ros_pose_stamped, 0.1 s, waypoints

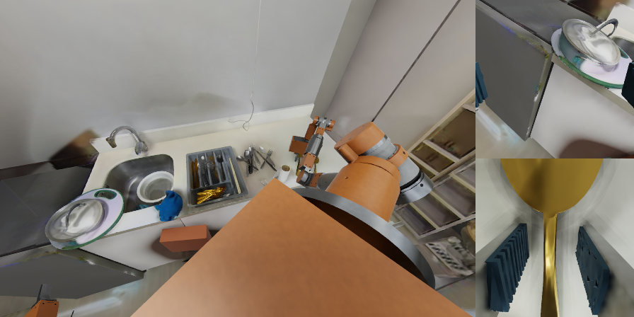R 253 -785 12, 0 0 -100, -89 -46 0, 32. L 467 383 147, 93 -1 -36, 9 -96 27, 88. Base. Head -45 48. Camera 41 -42 765, 48 -47 -74, -71 -71 -1
right_pose: {position: {x: 0.2532, y: -0.7848, z: 0.0123}, orientation: {x: -0.855, y: 0.518, z: -0.001, w: 0.001}}
right_gripper: {position: 0.0320}
left_pose: {position: {x: 0.4669, y: 0.3832, z: 0.1466}, orientation: {x: 0.817, y: 0.115, z: 0.558, w: 0.085}}
left_gripper: {position: 0.0880}
base: {forward: 0.0000, left: 0.0000, turn_left: 0.000}
head: {pan: -0.785, tilt: 0.837}

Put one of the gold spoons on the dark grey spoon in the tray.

right_pose: {position: {x: 0.2530, y: -0.7849, z: 0.0121}, orientation: {x: -0.856, y: 0.517, z: 0.002, w: 0.003}}
right_gripper: {position: 0.0000}
left_pose: {position: {x: 0.4670, y: 0.3833, z: 0.1463}, orientation: {x: 0.818, y: 0.115, z: 0.557, w: 0.085}}
base: {forward: 0.0000, left: 0.0000, turn_left: 0.001}
head: {pan: -0.783, tilt: 0.835}
